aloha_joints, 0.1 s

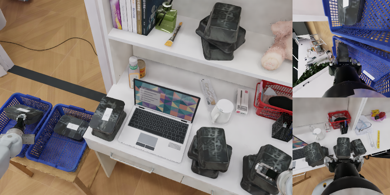R joints -13 2 -33 124 137 -30 64, 421 -410 206, 43 -15 -89, -32 -95 0, 102. L joints 64 -40 -10 -47 42 8 1, 499 743 -81, 70 45 -56, -64 4 -77, 46. Camera 87 -55 1003, 55 16 -82, 27 -96 0
[1.120, -0.695, -0.183, -0.817, 0.729, 0.141, 0.022, 0.46, -0.229, 0.030, -0.569, 2.156, 2.397, -0.524, 1.116, 1.00]

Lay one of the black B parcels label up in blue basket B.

[1.096, -0.711, -0.176, -0.774, 0.737, 0.126, 0.003, 0.01, -0.243, 0.028, -0.582, 2.149, 2.375, -0.515, 1.098, 1.00]
